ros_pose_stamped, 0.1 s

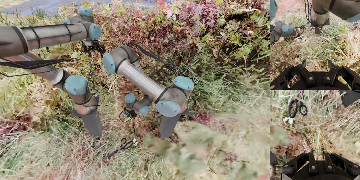R 113 4 357, 12 0 -99, 60 80 7, 33. L 311 254 860, 0 0 -100, 9 100 0, 87. Camera -554 -6 1437, 68 -3 -74, -2 -100 1
right_pose: {position: {x: 0.1134, y: 0.0043, z: 0.3566}, orientation: {x: 0.316, y: 0.947, z: 0.018, w: 0.058}}
right_gripper: {position: 0.0332}
left_pose: {position: {x: 0.3105, y: 0.2544, z: 0.8598}, orientation: {x: 0.045, y: 0.999, z: -0.001, w: 0.002}}
left_gripper: {position: 0.0870}

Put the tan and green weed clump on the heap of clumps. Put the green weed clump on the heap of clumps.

right_pose: {position: {x: 0.1138, y: 0.0049, z: 0.3416}, orientation: {x: 0.316, y: 0.947, z: 0.019, w: 0.058}}
right_gripper: {position: 0.0000}
left_pose: {position: {x: 0.3105, y: 0.2542, z: 0.8599}, orientation: {x: 0.045, y: 0.999, z: -0.001, w: 0.003}}
left_gripper: {position: 0.0867}
